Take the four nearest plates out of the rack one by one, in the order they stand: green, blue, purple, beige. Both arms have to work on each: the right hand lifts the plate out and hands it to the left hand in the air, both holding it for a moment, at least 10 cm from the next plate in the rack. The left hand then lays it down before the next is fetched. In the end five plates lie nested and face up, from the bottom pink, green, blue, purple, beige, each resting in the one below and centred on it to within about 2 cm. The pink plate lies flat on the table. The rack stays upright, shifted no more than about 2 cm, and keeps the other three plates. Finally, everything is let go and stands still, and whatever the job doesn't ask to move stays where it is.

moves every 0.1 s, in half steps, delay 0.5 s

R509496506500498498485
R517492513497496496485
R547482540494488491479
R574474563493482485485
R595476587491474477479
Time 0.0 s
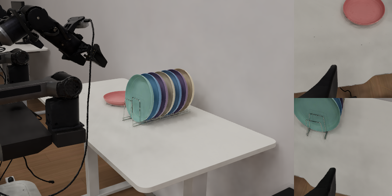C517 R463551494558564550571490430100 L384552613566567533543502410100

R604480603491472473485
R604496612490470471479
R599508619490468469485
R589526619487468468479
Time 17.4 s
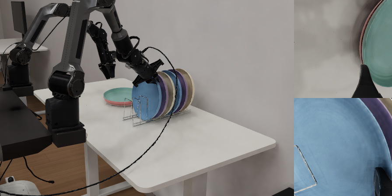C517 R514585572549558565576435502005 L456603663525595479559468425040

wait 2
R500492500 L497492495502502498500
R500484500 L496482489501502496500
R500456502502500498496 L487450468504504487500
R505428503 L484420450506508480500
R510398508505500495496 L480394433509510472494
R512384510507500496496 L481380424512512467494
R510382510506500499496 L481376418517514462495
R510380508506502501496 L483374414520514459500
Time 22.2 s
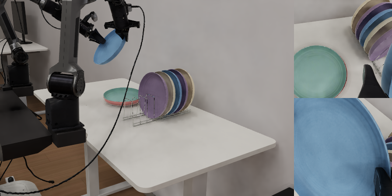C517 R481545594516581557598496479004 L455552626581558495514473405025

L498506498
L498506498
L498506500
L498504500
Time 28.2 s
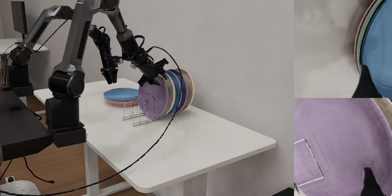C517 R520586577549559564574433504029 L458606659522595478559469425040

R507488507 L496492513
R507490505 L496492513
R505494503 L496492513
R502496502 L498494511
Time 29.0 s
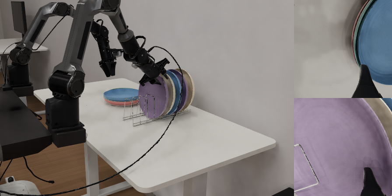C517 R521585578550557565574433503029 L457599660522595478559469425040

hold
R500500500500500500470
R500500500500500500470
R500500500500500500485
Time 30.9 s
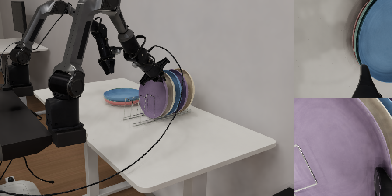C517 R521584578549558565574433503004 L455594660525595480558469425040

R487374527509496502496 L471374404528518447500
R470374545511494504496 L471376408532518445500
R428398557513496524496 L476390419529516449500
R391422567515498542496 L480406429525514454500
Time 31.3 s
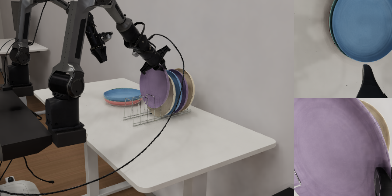C517 R522568579550557565573431504004 L448573646544589486546465418034

R370454553508508562496 L488438451516510468500
R367472539504516571496 L494464469510508480500
R374484521498524574496 L499488484504504491500
R380490512492528571496 L502498489
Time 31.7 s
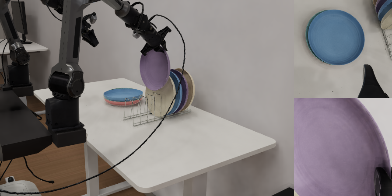C517 R521552584548555568574432503004 L443553633565575495529468410033

R397494506490528561496 L503504493
R413500503488526551496 L503506493
R441502500491520535496 L503506495
R463500499492512522496 L503504495
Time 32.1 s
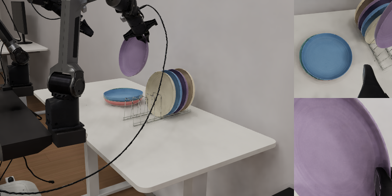C517 R498545594530568567593464495004 L441541626578563498519474405033

R482496500496506511496 L503504495
R490492500 L502502498
R492492500
R492492500
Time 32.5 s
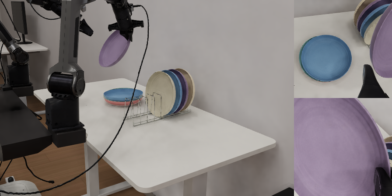C517 R484545595519578560598490483004 L441541626578562498518475405033

R492492502
R492492502
R494492501
R496492501
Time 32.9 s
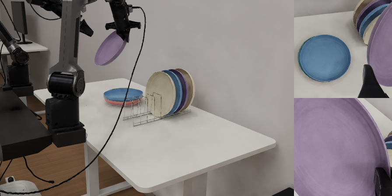C517 R482546594516581557598495479004 L441542625578562498518474405033

R498494500
R498496498
hold
hold
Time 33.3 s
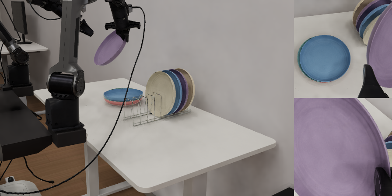C517 R481546594516581557598495479004 L441542625578562498518474405033

L512514500500502498500
L527526501499504496500
L545540501499504494500
L561548500500504492500
L561546500501502494500
L555540499
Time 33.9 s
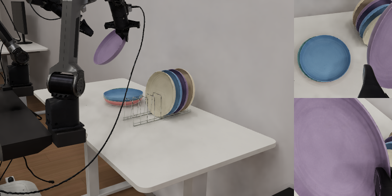C517 R481545595516581557598496479004 L441542625579562497517474405033

L536524499
L522514498
L512506498
L507502496
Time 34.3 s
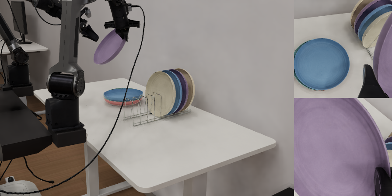C517 R481545594516581557598496479004 L450550625580559495514472405033

L504500497502502500467
L504500497502502500467
L504500497500502500483
hold
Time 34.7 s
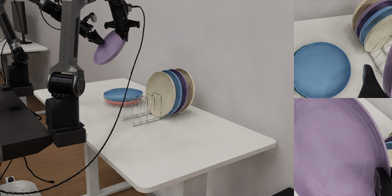C517 R481545594516581557598496479004 L454553625581559496515473405033

hold
hold
hold
hold
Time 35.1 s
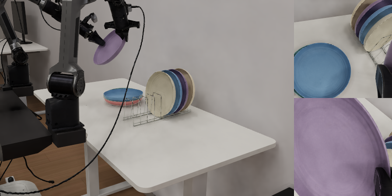C517 R481545594516581557598496479004 L454553625581559495512475404004

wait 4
R500494498502500500526
R499490496502500500526
R496480482500500498517 L500496500
R494476471 L500494500510506498497
R503478454497498496500 L500494500510506498497
R513484440496498493500 L500494500508506498497
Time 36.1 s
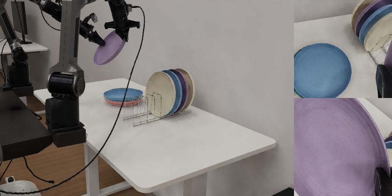C517 R481545594516580557598496478012 L455554625580559495514472405004

R541522439496492480500 L500502508502502502497
R570554443498490470500 L502510512497500505497
R593588455498486458500 L505542536484494520497
R603604463496484452500 L508572551472492532497
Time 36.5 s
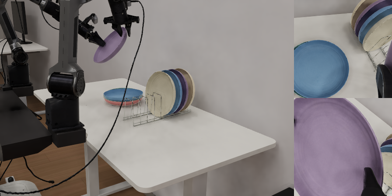C517 R481539592517578560598495478028 L455554625580559495516470406003

R606612470496484448500 L510602569462490546497
R607614474495484446500 L508618578456490554497
R605618477491484447500 L506628580457488558497
R604620477487484445500 L504632579457488560497
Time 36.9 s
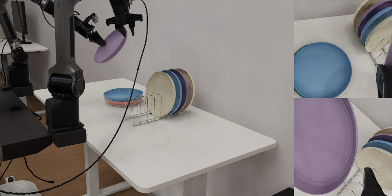C517 R487540583523575562597484483028 L455554627580560495516471406003

R588604480485486454500 L501634575465490560497
R572590483486488460500 L498636572469490559497
R548564486489492474500 L495622558478492553497
R530548488493498483500 L493606546483494548497
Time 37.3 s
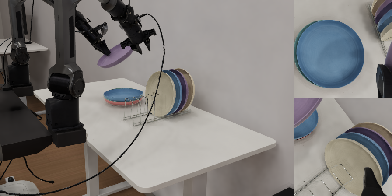C517 R506559578539565565588454493028 L459573642562577484533457416003

R516534489495500495500 L489572529491496535497
R508528490 L489546515494498522497
R504526489495502503500 L488522502496500513497
R502526489495502503500 L490510500499502506497
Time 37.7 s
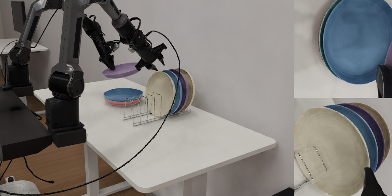C517 R518571576548558565576435502028 L461592653540588474550455426003

R502526489495502503500 L489504498
R500526492495502503500 L489504498
R500522492495502505500 L489504498
R501514494 L489504496
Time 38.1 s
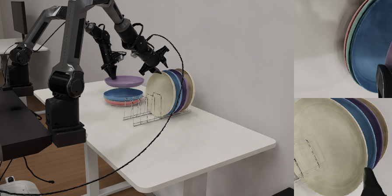C517 R520572576551555566571430503028 L461604659526592470560460431003

R501508496 L491504496
R500506498 L493502495
R498504498 L495502497
L495500497
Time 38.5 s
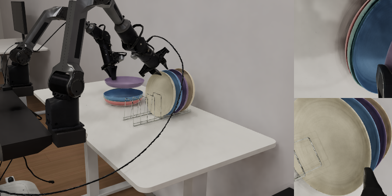C517 R520575575551557565572431505028 L460604659525592470560460430003

hold
hold
hold
hold
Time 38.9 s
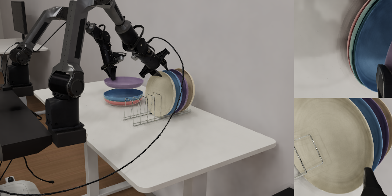C517 R521575575551558564572431504028 L460605659524592470560461430003

hold
L502508500504500501497
L502516500511500502497
L502532500515500501497
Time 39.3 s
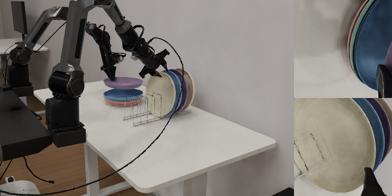C517 R521576574550558564573432504028 L459605659523592469560461430003

L506544499518502498497
L510540500514502497497
L510536500510502498497
R508504511 L508524500506502499537
R516510519498500500500 L506518499504504499537
R529522535496500501500 L504510497502504500526
R540530547494500501500 L504506497502504500507
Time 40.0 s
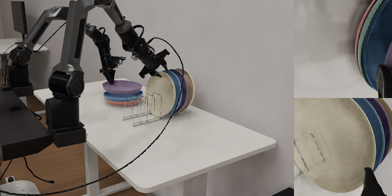C517 R521576574550558564573432504028 L458610658522594474561466428003

R542534547 L498486502
R539534543 L495468505
R528522529 L490446512
R520512518 L487432515
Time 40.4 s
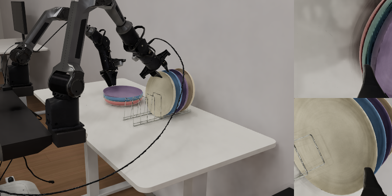C517 R522578577550559563573432505028 L458612659522595477561468428039

R512504508 L489438516
R509500504 L491450518
R507498503 L496472513
R507496503 L500488508
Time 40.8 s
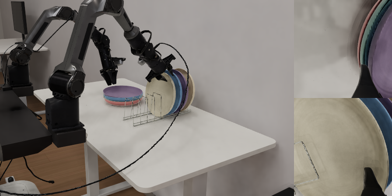C517 R528584584549561562574433508028 L458608658522595476560468427040

R507496503 L502496508
R507496503 L504496507
R504498501 L504498507
L504498507
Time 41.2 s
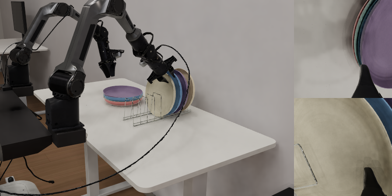C517 R528585585549561562574433508028 L456600660522595476560468427040

L503498505
L501500504
hold
hold
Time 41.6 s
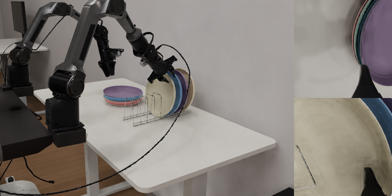C517 R529584585550561562574433507028 L456599660522595476560468427040

hold
hold
R500500500500500500471
R500498500500500500471
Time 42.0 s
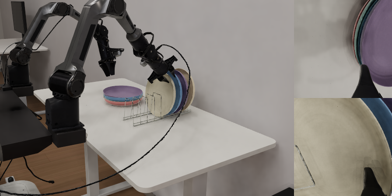C517 R529584585550561562574433507028 L456599661522595477560468426040

R500500500500500500486
R500500500500500500495
R500500500500500500495
R500500500500500500495
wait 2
